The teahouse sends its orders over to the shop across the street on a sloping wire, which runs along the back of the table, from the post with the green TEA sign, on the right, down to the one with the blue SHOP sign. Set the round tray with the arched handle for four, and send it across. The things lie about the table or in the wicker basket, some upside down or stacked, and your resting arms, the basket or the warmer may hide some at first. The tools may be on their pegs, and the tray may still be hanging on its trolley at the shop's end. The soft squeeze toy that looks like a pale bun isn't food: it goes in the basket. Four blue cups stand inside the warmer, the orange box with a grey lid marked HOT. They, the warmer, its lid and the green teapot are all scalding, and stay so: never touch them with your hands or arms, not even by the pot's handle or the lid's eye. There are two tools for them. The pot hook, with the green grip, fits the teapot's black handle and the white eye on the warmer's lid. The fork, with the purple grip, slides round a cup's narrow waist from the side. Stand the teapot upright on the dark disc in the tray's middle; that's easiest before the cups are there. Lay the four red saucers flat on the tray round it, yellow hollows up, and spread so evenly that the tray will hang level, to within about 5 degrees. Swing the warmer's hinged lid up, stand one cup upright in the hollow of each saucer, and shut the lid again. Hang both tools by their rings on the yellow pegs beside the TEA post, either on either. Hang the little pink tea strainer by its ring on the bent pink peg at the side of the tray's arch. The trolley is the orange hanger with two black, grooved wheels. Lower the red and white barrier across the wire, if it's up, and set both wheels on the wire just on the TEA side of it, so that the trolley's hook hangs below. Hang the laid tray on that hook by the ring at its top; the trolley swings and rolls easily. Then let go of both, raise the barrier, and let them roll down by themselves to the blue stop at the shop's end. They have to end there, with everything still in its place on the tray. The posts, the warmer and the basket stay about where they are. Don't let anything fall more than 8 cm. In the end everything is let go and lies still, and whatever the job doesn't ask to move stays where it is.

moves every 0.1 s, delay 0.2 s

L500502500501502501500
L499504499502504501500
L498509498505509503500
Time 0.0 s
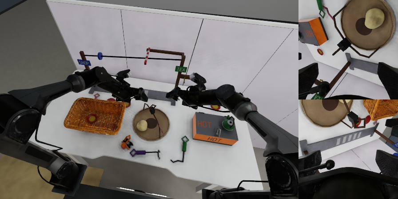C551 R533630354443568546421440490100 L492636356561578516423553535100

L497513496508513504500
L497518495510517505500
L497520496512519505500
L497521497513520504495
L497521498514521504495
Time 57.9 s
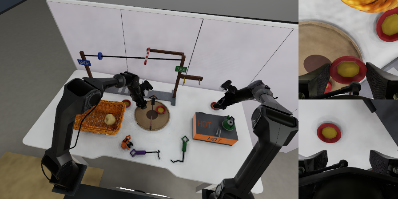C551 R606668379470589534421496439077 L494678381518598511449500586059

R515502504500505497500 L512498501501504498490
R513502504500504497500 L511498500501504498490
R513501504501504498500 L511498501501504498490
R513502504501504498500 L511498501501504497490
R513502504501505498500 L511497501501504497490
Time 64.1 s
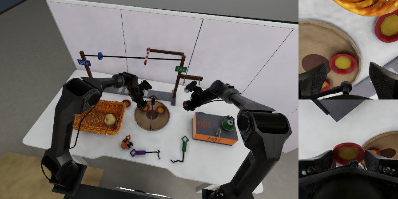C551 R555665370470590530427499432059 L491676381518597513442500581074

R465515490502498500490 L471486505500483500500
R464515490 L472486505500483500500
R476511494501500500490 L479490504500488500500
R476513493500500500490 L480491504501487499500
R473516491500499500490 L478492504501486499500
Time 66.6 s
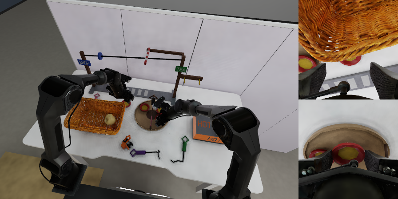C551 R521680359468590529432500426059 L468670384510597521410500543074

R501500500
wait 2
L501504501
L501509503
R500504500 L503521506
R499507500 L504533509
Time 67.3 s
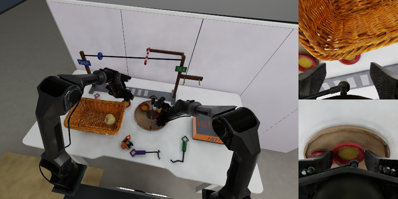C551 R521681359468590529432500426059 L468670384510597521410500543074

R499513500 L504541511
R499517500 L505542511
R499514500 L504534510
R499509500 L504527509
R499504501 L503517506
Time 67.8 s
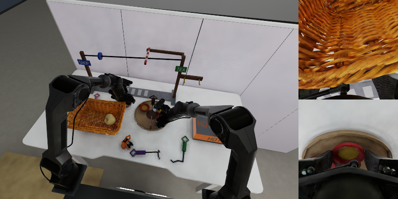C551 R522686358468590529432500426059 L469684388510597521409500542074

L501517501
R499501500500499501514 L500511500
R499500500500499501510 L501507501
R499500500500500500508 L501505500
L501505501
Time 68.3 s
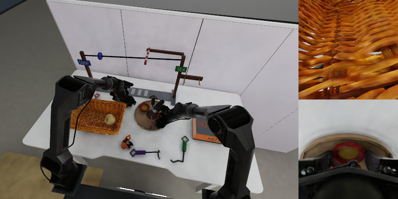C551 R521686359468590530433500426069 L470687389510597521409500542074

R501497499 L501505501501501500460
R501493499500499501500 L501505501501501500460
R505483496499499502500 L500504500500501501460
R508472493499498504500 L500504498500501501460
R513462491499498506500 L500501498499501501460
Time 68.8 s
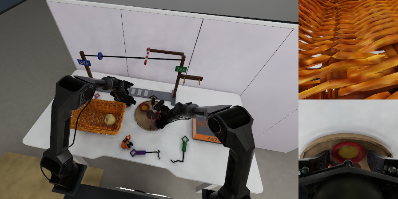C551 R521686358468590529433500426069 L470687389510597522409500542059

R516458489499498507500 L500497498
R515463489498498507500 L500496498
R516463487499498508500 L504489496500503500490
R517463486499498510500 L507483495500505500490
R518461485500498511500 L509478494501507500490
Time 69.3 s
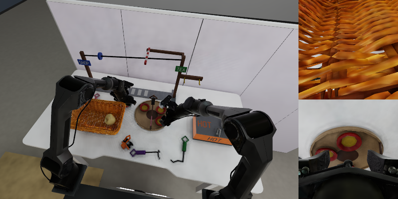C551 R528672355460587528434494425069 L470687389510597522410500543059

R521454483502498513500 L520467490502511499490
R525447480504497515500 L530459487503516498490
R527442479508498516500 L538456483503520496490
R527441479511498517500 L541456481504523496490
R523446481513499514500 L536469478504521496490
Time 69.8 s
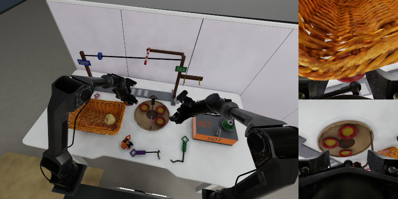C551 R539653350445578531436485424069 L477677386515596522418500557059

R519452483513499512500 L530480476504519496490
R516459485512499510500 L524489476503516496490
R515461485513499509500 L520502472503515496490
R515461486514500508500 L518510469503514496490
R513463486514500507500 L517513469503512497490
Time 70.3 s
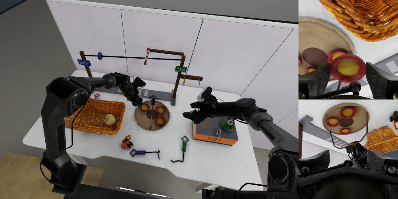C551 R550634344435561545437489423069 L489671376527594520437502577059

R506474490510500505500 L512506480502508497490
R503480492508499504500 L510504484503506497490
R503482493507500503500 L508504486503505498490
R504482493507500503500 L508505485503505498490
R502484493507500503500 L508504486502504498490
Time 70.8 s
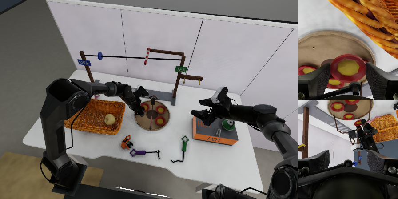C551 R554626341433552554435496424069 L493677368531593519445502584059

R501486494506499503500 L507503488502503498490
R500487494505499502500 L506501490502502499490
R499488495504499502500 L505501491502502499490
R499489495504499502500 L504501492
R499489495504499502500 L504501492501502499490
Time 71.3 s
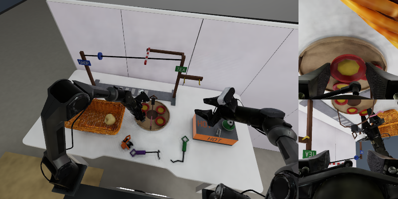C551 R556623340433547558434499425069 L495680364533592519448500586059

R499489495505499502500 L504501491
R498491495504498502500 L503500493
R497492496503498501500 L503499494
R497493496 L502498496
R497494497 L502498497
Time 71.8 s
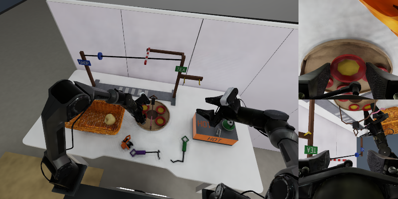C551 R557621340433545559434501425069 L496681362534592520449500586059

R497494497 L501498497
R497494497 L501498497
R497495497 L501498497
R498496498 L501498498
R499498500 L501498500
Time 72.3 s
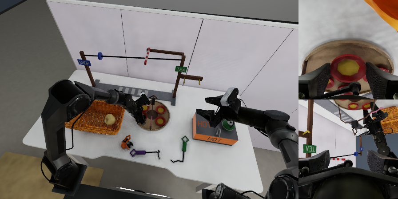C551 R556620339432544559435502424069 L496681361534592519449500586059

L501498501
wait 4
L501503500
L501507501
L502513501
L501519500
L500518499500501500490
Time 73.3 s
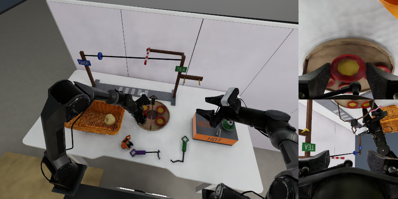C551 R556620339432544559435502424069 L497682362535592520450500586059

L499515499
L498510498
L498508499
L497507499499499501514
L497507498499499501510
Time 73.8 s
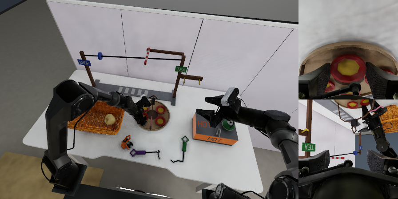C551 R556620339432544559435502424069 L497684362536591521451500587059

L497506498498499501507
L497506498
L497502497
L497496497
L495486492497499501500
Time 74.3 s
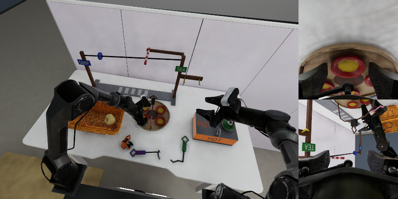C551 R556620339432544559435502424069 L497685362535591521450500587069

L492478488495499501500
L487468478491497502500
L483463469489495504500
L479460460486492507500
L476461453485491509500
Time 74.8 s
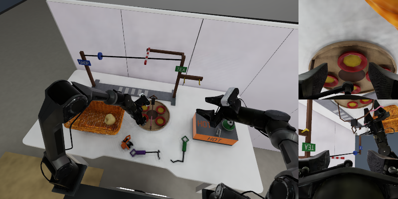C551 R556620339432544559435502424069 L494674355533593514446506584069

L475465450486490512495
L475469450488490514495
L477478458491490514485
L480485467493491513487
L484490475495493511494
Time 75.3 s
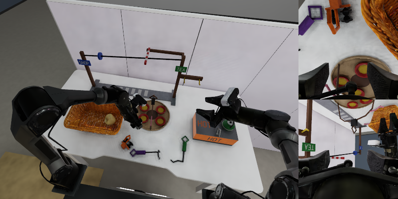C551 R556620339432544559435502424069 L486661337517599501434510574054

L487493482497495509500
L489495486498496508488
L491496489499496507488
L492496490499496507494
L493496491500497506500
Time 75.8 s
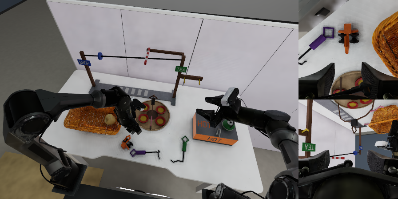C551 R556620339432544559435502424069 L482660330506600498428506569040

L494496493500497505500
L494496494500498505495
L494496493500498506495
L495496495500498505500
L496496499501499503500
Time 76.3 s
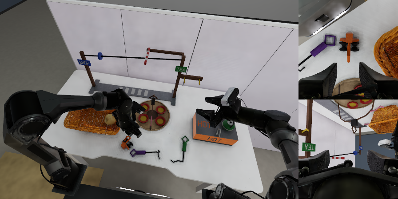C551 R556620339432544559435502424069 L480660326499600496425502566035

L498496501
L499496502
L499497502
L499496502
L499497502
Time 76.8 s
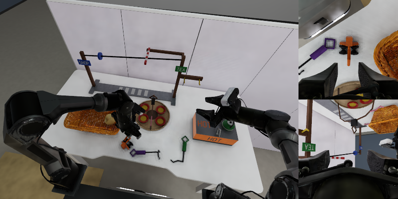C551 R556620339432544559435502424069 L480660325498600496425501566035

L500497501
hold
hold
hold
hold
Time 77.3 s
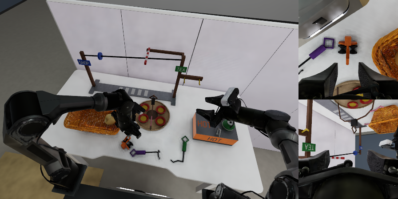C551 R556620339432544559435502424069 L479659326497600497425500566035

hold
L500506500
L500512500
L500524500
L499535499500499500500
L499537499
L500533500
L500523500
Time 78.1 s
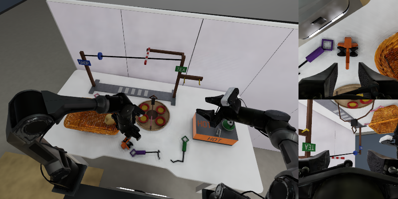C551 R556620339432544559435502424069 L479667326497600497424500565035

L499516500
L499510499
L498508499
L498507499
L498507499
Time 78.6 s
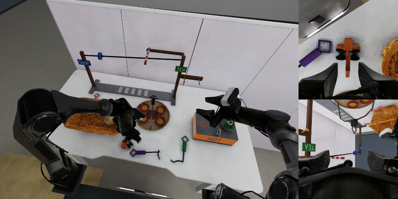C551 R556620339432544559435502424069 L480671326498600498424500565035

L498507499499500501466
L498507499499500501466
L498505499499500500482
L498504499500500500495
L498499499500500500495
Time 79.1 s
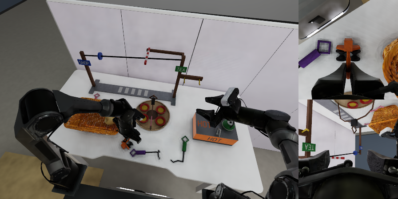C551 R556620339432544559435502424069 L479672326498600497424500565006

L498494499500500500495
L498483499
L498471499
L499468499
L500470500
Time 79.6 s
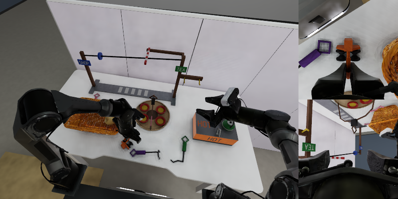C551 R556620339432544559435502424069 L479669325498600497424500565006

L501480500
L501487500
L501491501
L502492501
L502492501
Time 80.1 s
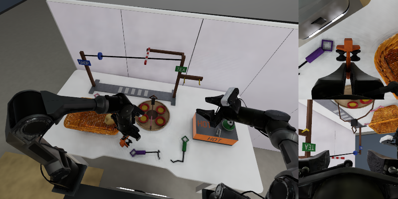C551 R556620339432544559435502424069 L479664325497600497424500565006

L502492501
L501494501
L501497500
hold
hold
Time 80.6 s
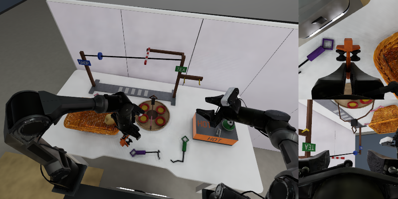C551 R556620339432544559435502424069 L479662326498600498424500565006

hold
L501497500501499499495
L502495500502498497495
L504489500504495493495
L505486499506493490495
L506482498508490487495
